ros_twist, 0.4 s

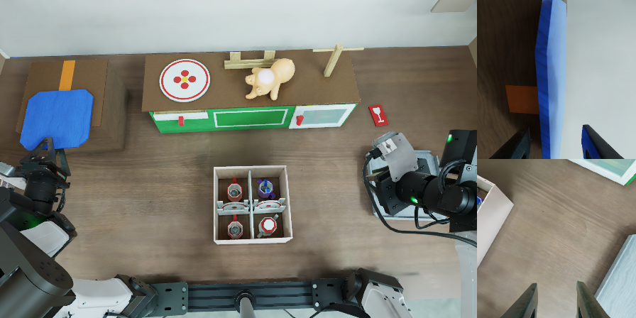R 228 -254 231, 45 23 -86, 45 -89 0, 23. L 346 454 167, 99 3 -11, 11 0 99, 34. Camera 68 28 791, 35 -1 -94, -3 -100 0

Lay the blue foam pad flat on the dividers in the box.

right_twist: {linear: {x: 0.000, y: 0.000, z: 0.000}, angular: {x: 0.00, y: 0.00, z: 0.00}}
right_gripper: {position: 0.023}
left_twist: {linear: {x: 0.000, y: -0.002, z: 0.001}, angular: {x: -0.01, y: 0.00, z: -0.01}}
left_gripper: {position: 0.034}
